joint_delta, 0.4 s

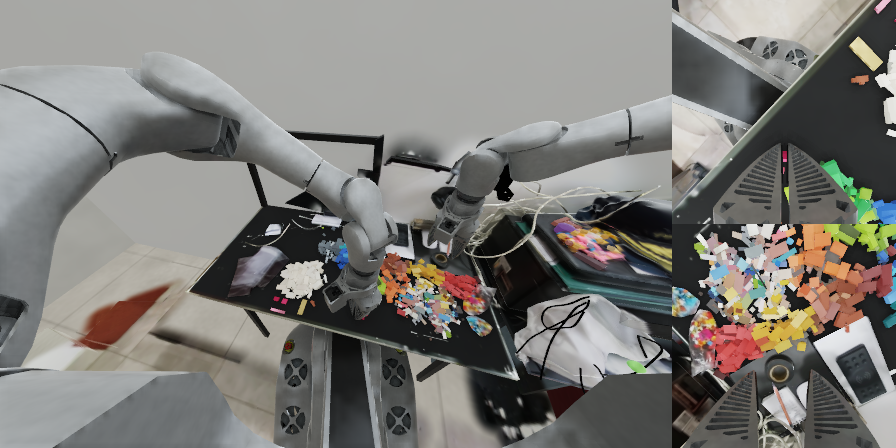R joints 61 -62 -154 -122 -5 -11 60, 311 -326 109, 15 -15 -98, 72 69 0, 70. L joints -30 9 122 -112 33 -40 -46, 135 -30 18, 0 0 -100, 86 51 0, 6. Base. Camera -107 25 597, 75 1 -67, 0 -100 -1

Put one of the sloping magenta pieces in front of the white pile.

R500500500500500500500502 L475514486478474493492496 B500500500
